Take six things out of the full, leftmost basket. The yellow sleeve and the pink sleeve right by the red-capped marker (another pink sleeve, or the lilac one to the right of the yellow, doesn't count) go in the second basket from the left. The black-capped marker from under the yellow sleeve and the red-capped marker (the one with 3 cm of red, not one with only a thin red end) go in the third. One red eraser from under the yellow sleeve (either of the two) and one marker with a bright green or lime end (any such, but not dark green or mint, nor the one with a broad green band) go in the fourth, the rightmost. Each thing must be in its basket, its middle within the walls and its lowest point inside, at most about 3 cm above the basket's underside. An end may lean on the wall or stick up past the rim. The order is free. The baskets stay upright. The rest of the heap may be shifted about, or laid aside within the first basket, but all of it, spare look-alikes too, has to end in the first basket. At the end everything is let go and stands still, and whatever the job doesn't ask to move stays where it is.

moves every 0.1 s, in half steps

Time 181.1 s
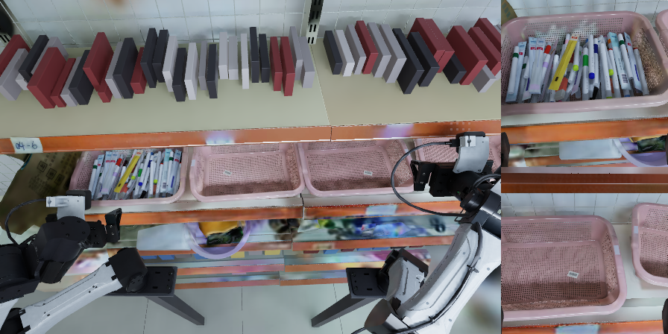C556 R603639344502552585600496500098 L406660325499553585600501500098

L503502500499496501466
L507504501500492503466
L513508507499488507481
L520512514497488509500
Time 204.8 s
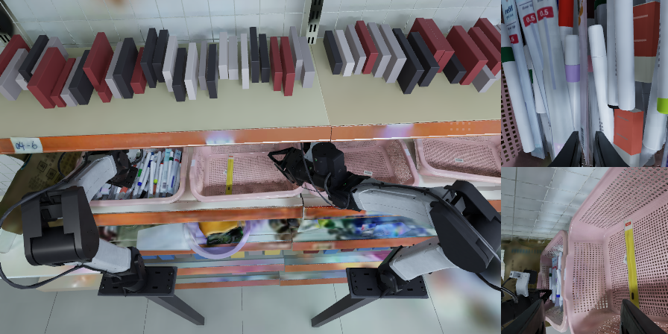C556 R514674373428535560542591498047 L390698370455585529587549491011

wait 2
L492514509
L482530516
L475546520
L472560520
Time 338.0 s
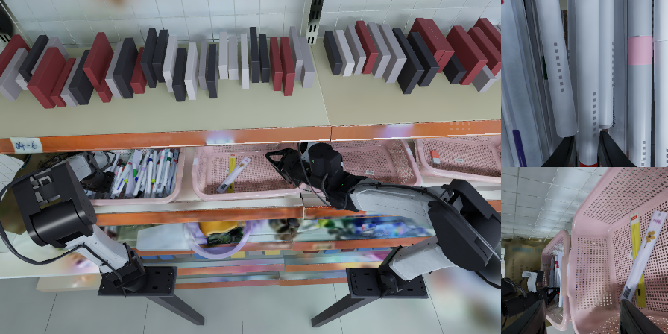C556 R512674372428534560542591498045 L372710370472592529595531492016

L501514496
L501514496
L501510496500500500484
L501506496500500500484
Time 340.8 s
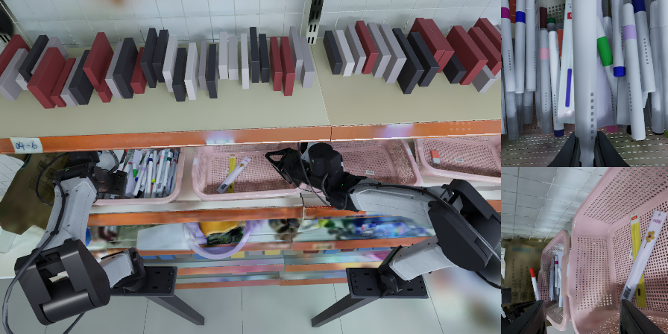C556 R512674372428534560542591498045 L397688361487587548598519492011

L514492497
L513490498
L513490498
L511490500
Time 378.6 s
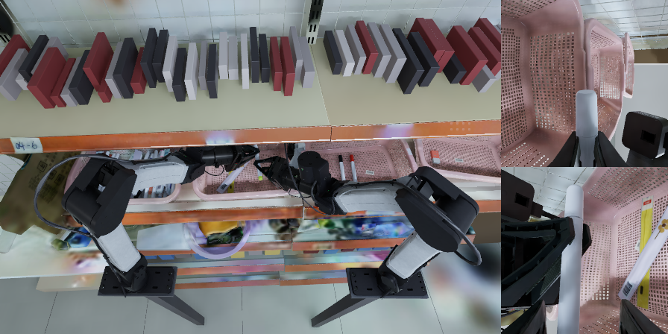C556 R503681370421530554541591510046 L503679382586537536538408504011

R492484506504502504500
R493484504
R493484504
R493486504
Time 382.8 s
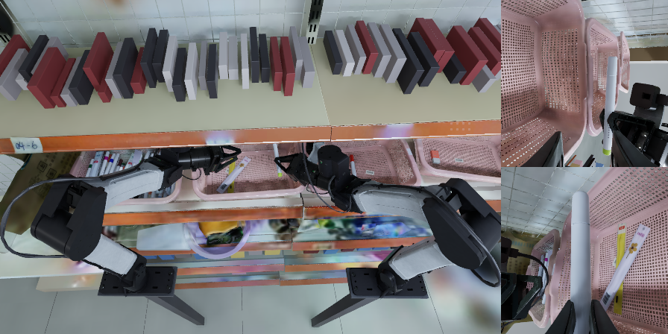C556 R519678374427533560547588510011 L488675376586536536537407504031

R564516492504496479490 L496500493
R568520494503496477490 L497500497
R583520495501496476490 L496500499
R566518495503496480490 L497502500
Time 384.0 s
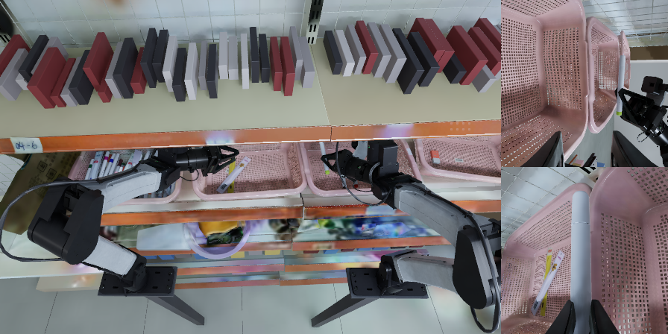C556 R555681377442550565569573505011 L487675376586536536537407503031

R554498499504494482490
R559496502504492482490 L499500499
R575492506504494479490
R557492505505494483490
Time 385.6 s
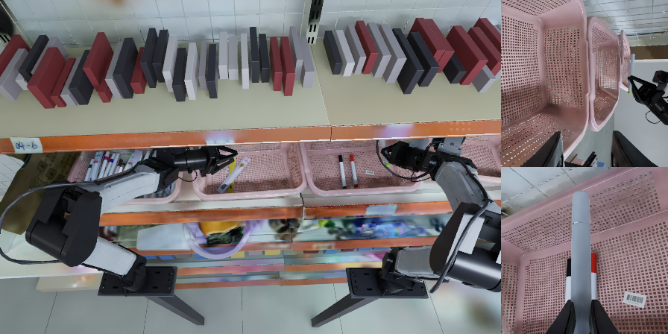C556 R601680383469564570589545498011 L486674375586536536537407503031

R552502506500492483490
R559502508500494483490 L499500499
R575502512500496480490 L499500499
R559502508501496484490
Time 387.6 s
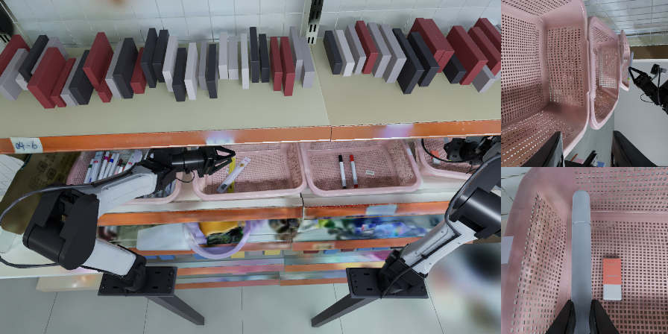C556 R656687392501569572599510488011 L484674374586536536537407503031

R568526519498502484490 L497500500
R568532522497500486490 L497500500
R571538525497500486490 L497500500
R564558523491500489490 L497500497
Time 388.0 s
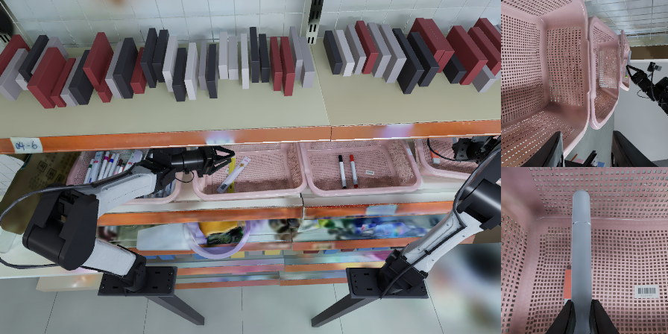C556 R665691395506570571599505487011 L484674374586536536537407503031

R557570519486500492490 L497500497
R541556518487498493490
R533562515484498499490 L497498500
R524568515482498502490 L496500499
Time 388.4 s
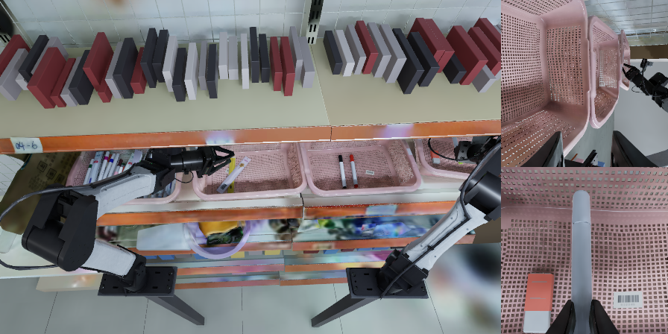C556 R673700398509574567599502485011 L483674374586536536537407503031

R524578515477498503490 L496498499
R520590511476498505490 L496498499
R506570503479496505490
R496544499486496503490
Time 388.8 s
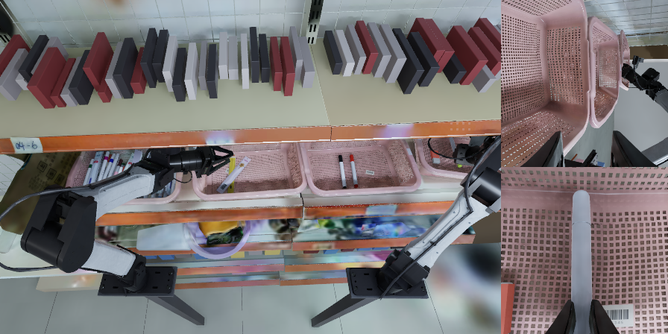C556 R677710400508580560599502484011 L483674374586536536537407503031

R489524497492496503490
R492514500496496501490
R492512500496496501490
R490512502496496501490
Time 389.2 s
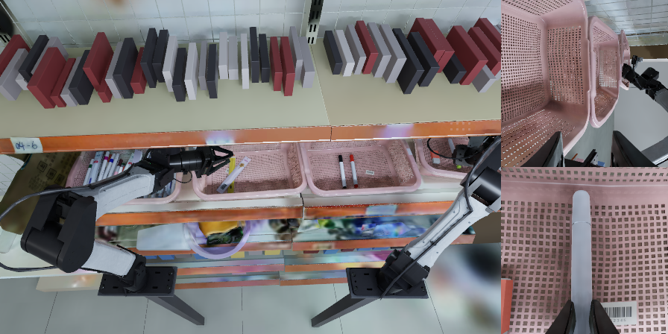C556 R677710400508581559599501484011 L483674374586536536537407503031

R493512502496496501524
R494510503499496501524
R497510500499498501519
R499508499
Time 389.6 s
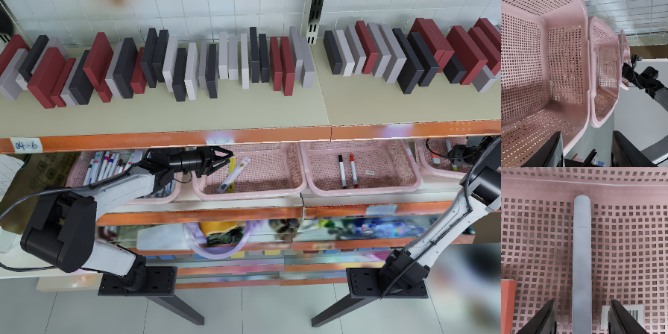C556 R676711400507581558599501486033 L483674374586536536537407503031

R499506499
hold
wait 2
R498474487503500500500
R497450477506500500500
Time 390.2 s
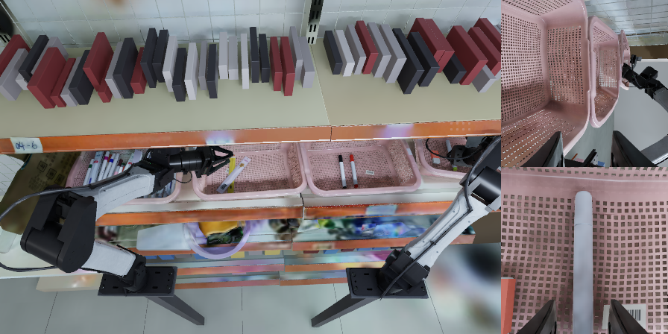C556 R676712400506582558599502486033 L483674374586536536537407503031

R495430468513500498500
R493412468521500495500
R498406470525500494500
R501414482527500493500
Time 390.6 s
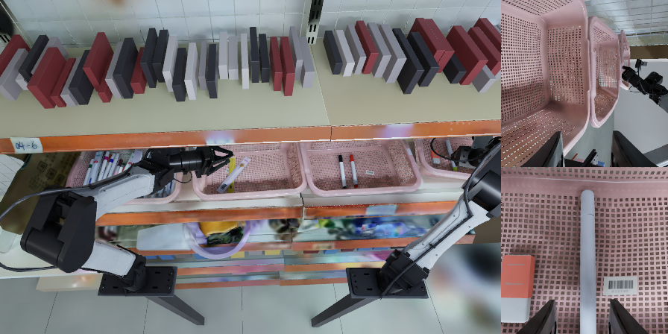C556 R675704395507578562599503486033 L483674374586536536537407503031

R500434492523500494500
R497446492520498494500
R497450492518500496500
R500448492517500494500
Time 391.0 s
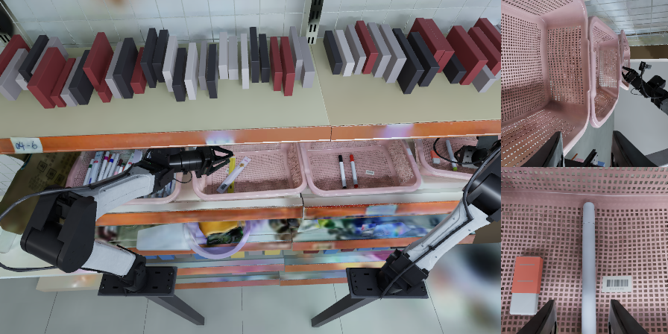C556 R674700393507574567599503487033 L483674374586536536537407503031

R501444493518500493500
R501444493518500493500
R500448492517500494500
R500452492516502496500
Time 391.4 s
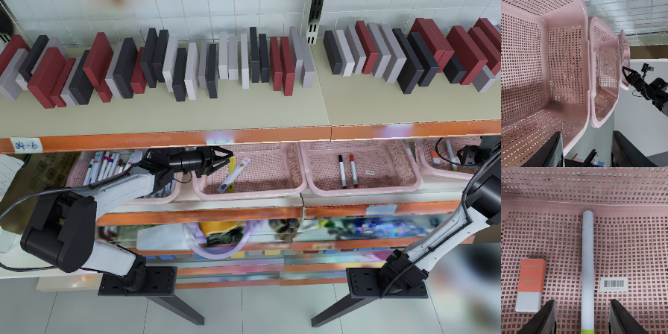C556 R674697393508571570599502487033 L483674374586536536537407503031

R500456494513502496500
R500462497511502497500
R500464497510502496500
R500468497508502497500
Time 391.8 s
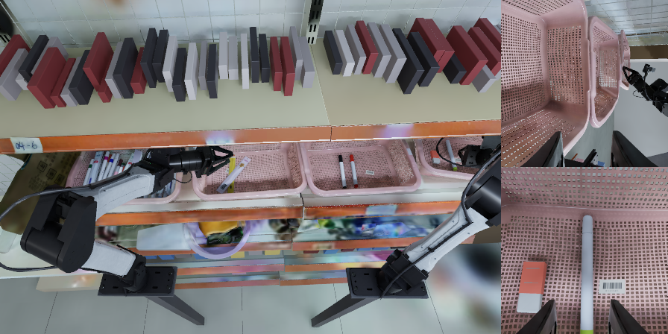C556 R674696393508570571599502487033 L483674374586536536537407503031

R501468496508502497500
R501468496508502497500
R501470496508502497500
R501480499506502497500
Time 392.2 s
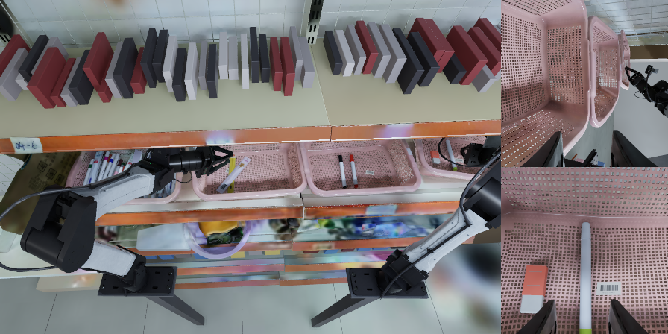C556 R674692392509567574599501487033 L483674374586536536537407503031

R500494500
R500504500
R499506499
R499506499
R499506499
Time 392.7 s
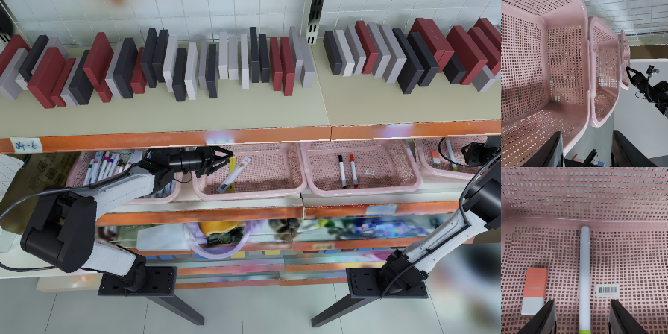C556 R674691392510566574599501486033 L483674374586536536537407503031

R500504500
hold
hold
hold
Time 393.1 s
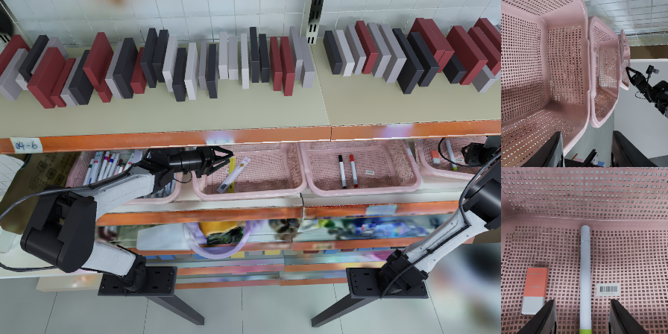C556 R674692392510566574599501486033 L483674374586536536537407503031

hold
hold
hold
hold
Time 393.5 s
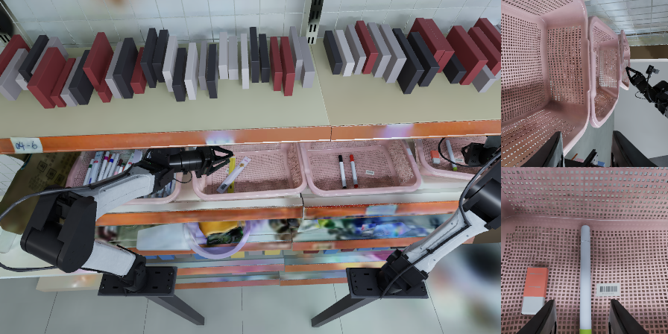C556 R674692392510566574599501486033 L483674374586536536537407503031

hold
hold
hold
hold
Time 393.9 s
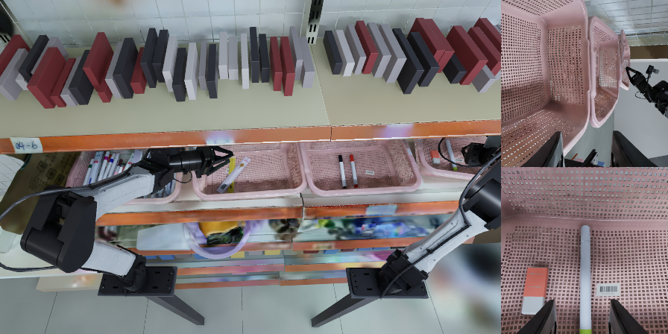C556 R674692392510566574599501486033 L483674374586536536537407503031

done
